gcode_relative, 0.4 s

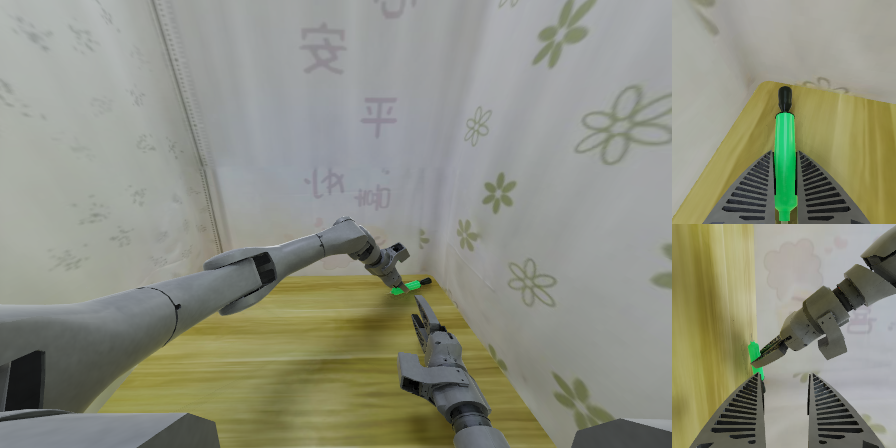R 258 -202 133, 99 -5 -13, 14 0 99, 59. L 437 -231 40, 26 -58 -77, -93 -36 -4, 27. Base. Camera -124 23 593, 89 1 -45, 1 -100 0

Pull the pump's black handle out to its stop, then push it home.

T1 G91 G1 X-0.1 Y-0.5 Z0.0 A0.0 B0.1 C-0.1 S60.0
T2 G91 G1 X2.4 Y-2.4 Z-12.3 A0.1 B-0.2 C0.1 S0.0
